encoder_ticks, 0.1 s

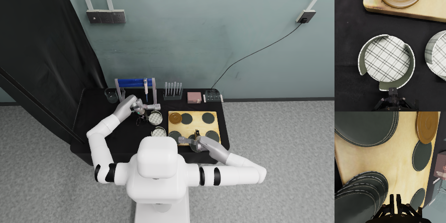R joints 14 73 -52 -129 -18 50 25, 369 -261 63, 62 3 -78, 78 3 62, 5. L joints -65 29 76 -69 -7 43 -62, 496 117 44, 6 -27 -96, -98 -21 0, 0. Camera -153 -29 1329, 49 -1 -87, 2 -100 2
2213,2882,1457,583,1849,2617,2328,5,1303,2377,2913,1265,1973,2541,1340,0

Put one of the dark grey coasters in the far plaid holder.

1956,2989,1432,502,1931,2625,1862,14,1303,2377,2913,1265,1973,2541,1340,0
